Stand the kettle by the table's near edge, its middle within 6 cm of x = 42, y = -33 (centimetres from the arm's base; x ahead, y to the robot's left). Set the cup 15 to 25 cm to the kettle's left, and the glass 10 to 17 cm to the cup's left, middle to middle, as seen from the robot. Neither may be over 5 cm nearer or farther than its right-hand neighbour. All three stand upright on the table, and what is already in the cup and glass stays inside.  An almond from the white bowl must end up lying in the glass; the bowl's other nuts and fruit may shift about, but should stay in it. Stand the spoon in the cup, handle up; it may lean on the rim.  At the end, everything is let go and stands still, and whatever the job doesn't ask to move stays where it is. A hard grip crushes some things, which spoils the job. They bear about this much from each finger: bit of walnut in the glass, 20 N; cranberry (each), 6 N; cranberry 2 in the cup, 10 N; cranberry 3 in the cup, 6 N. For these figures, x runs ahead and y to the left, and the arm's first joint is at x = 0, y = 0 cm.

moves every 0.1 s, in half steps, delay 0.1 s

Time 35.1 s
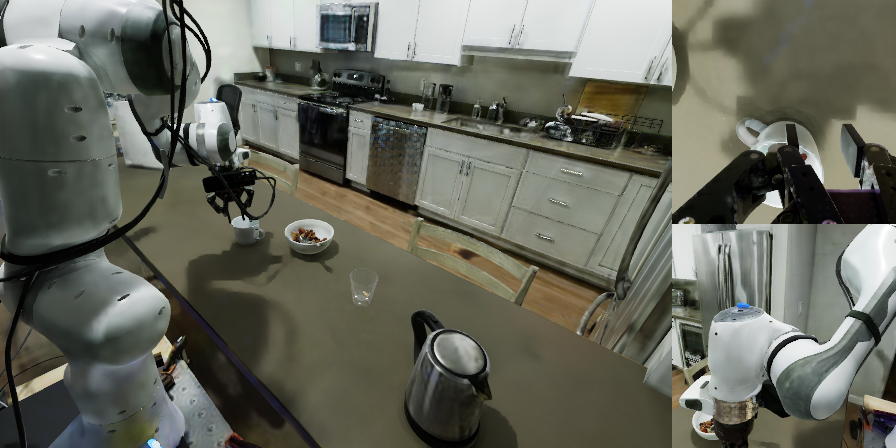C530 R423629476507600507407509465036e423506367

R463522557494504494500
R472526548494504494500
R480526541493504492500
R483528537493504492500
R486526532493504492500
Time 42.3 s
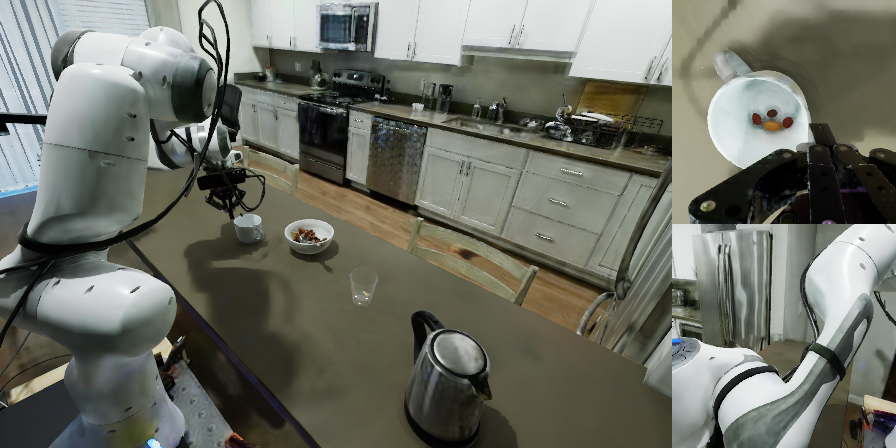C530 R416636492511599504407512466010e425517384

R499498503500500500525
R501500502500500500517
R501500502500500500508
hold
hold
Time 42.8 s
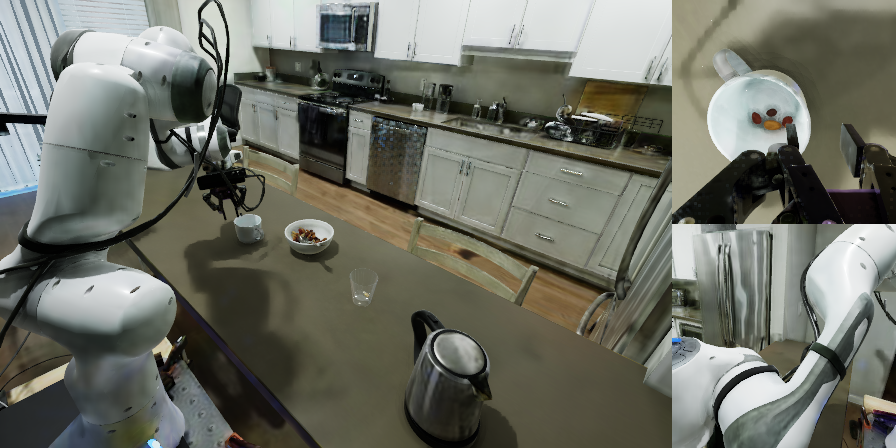C530 R416636492511599504407512466036e425517384

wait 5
R501508504
R503516508
R506530511
R507544514
R510554516
R511560520
R510554524
R508546525506498498500
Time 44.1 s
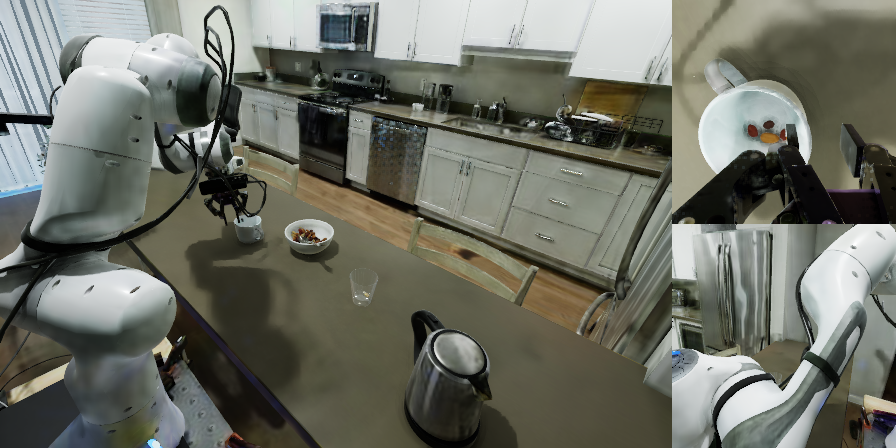C530 R417643491510600501406509467036e426519386

R507532525506498498500
R504522524508498497500
R504516524508498497464
R506514523507498496464
R505514521507498496466
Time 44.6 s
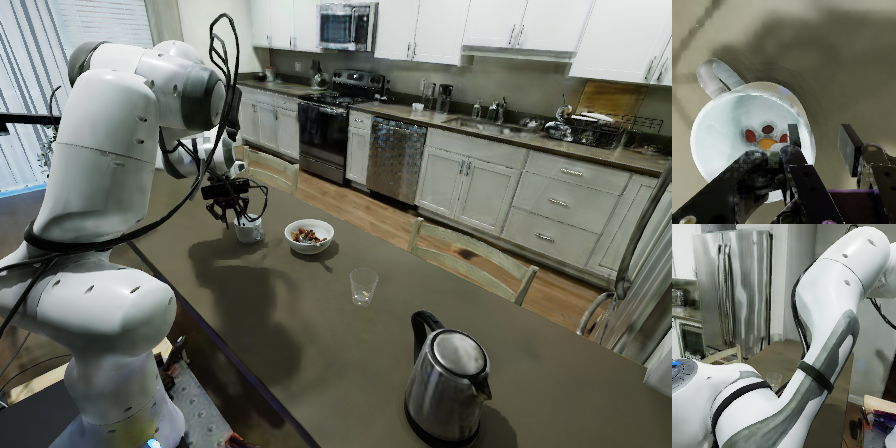C530 R417644491509600501406509467024e426520388

R505514521505498496476
R501514516506500498485
R499514511502500499492
R498514505502502499493
R499512504502502499493
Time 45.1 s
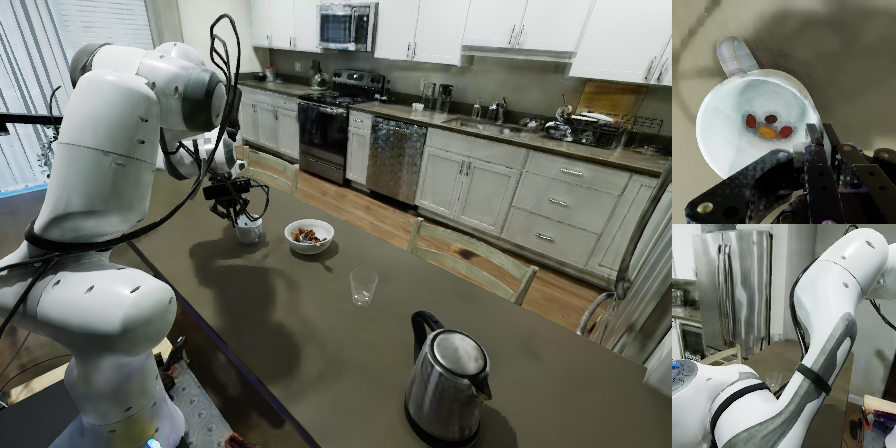C530 R417645493510599504407511465006e426521388

R499512503502502499493
R498512501
R500512500
R499512498
R499512498
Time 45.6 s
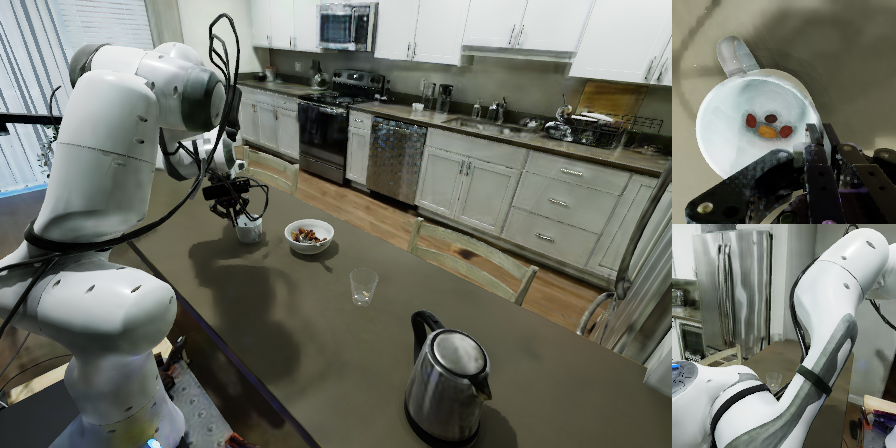C530 R417645494511599505407512466006e426521388

R499472498
R499432498
R499432498
R499436496
R497446486
R495454480
R495458479494500502493
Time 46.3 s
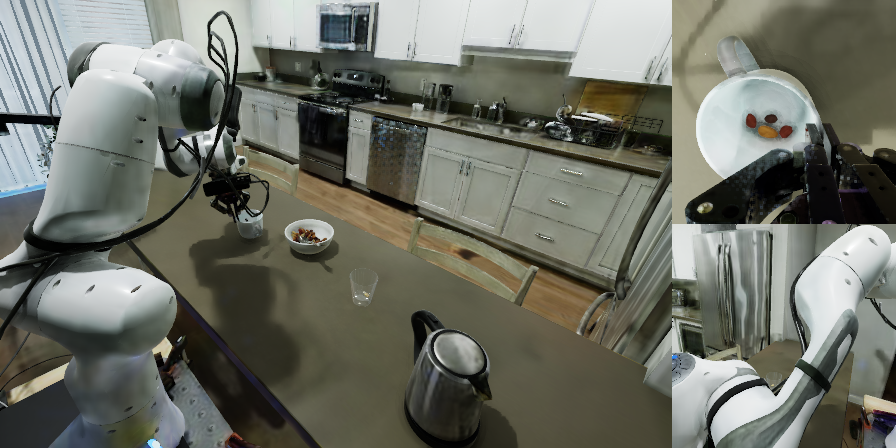C530 R418642496511599507407513467006e426520387

R495458479494500502493
R495462480
R499470485
R502486489
R504500492
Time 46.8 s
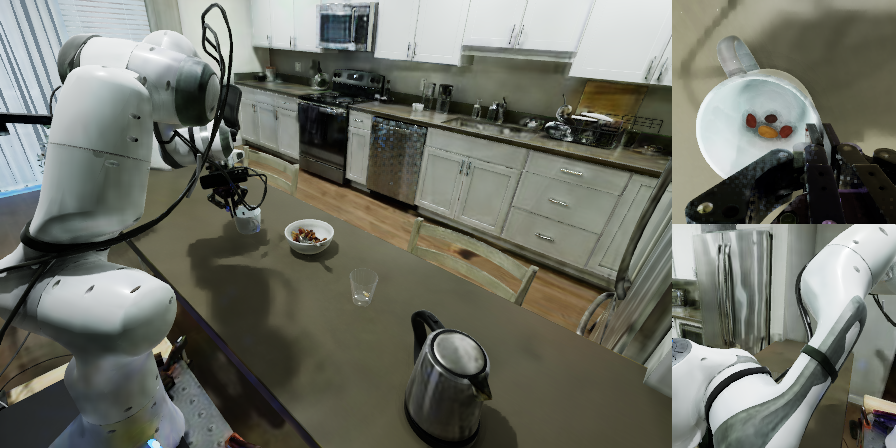C530 R417635495511599505407512467006e425518385

R504510492
R501512496
R498508501
R496502506
R496500508
